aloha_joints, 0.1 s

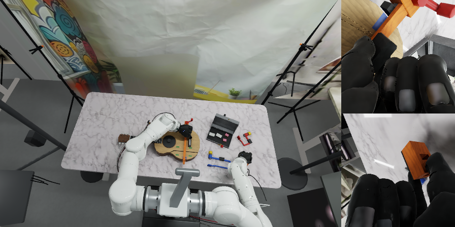R joints -115 -45 91 -107 -83 21 44, 341 -492 59, 4 -3 -100, -78 63 -5, 22, tips 20 -136 208, 31 -153 191, 12 -122 113, 25 -126 115, 25 -115 98. L joints 27 -84 -6 -38 113 -34 51, 517 -69 88, 15 3 -99, -3 -100 -3, 15, tips -9 154 187, 1 166 190, -9 130 109, -4 126 98, 9 126 85. Camera -80 13 1416, 50 3 -87, 7 -100 0
[0.474, -1.470, -0.097, -0.656, 1.974, -0.587, 0.886, 0.17, -0.009, 0.154, 0.187, 0.001, 0.166, 0.190, -0.009, 0.130, 0.109, -0.004, 0.126, 0.098, 0.009, 0.126, 0.085, -2.008, -0.783, 1.593, -1.862, -1.456, 0.370, 0.771, 0.24, 0.020, -0.136, 0.208, 0.031, -0.153, 0.191, 0.012, -0.122, 0.113, 0.025, -0.126, 0.115, 0.025, -0.115, 0.098]

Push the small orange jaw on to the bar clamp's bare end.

[0.474, -1.470, -0.097, -0.656, 1.974, -0.587, 0.886, 0.00, -0.009, 0.154, 0.187, 0.001, 0.166, 0.190, -0.009, 0.130, 0.109, -0.004, 0.126, 0.098, 0.009, 0.126, 0.085, -2.107, -0.832, 1.725, -1.872, -1.320, 0.353, 0.610, 0.00, 0.020, -0.137, 0.207, 0.031, -0.153, 0.191, 0.012, -0.122, 0.113, 0.025, -0.126, 0.115, 0.025, -0.115, 0.098]
